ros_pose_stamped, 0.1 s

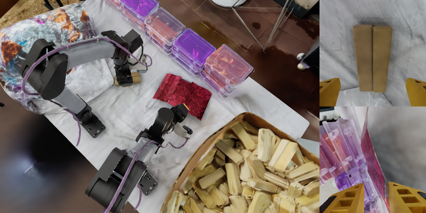R 319 -118 64, 87 -1 -49, -48 20 -85, 25. L 256 171 65, -1 0 -100, -57 -82 1, 76. Camera 98 -202 893, 19 19 -96, 71 -71 0
right_pose: {position: {x: 0.3189, y: -0.1180, z: 0.0640}, orientation: {x: -0.547, y: 0.669, z: -0.321, w: 0.388}}
right_gripper: {position: 0.0245}
left_pose: {position: {x: 0.2557, y: 0.1708, z: 0.0646}, orientation: {x: 0.955, y: -0.298, z: -0.003, w: 0.002}}
left_gripper: {position: 0.0765}

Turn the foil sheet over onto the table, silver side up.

right_pose: {position: {x: 0.3299, y: -0.1168, z: 0.0768}, orientation: {x: -0.521, y: 0.681, z: -0.339, w: 0.388}}
right_gripper: {position: 0.0219}
left_pose: {position: {x: 0.2558, y: 0.1708, z: 0.0647}, orientation: {x: 0.955, y: -0.298, z: -0.003, w: 0.002}}
left_gripper: {position: 0.0762}
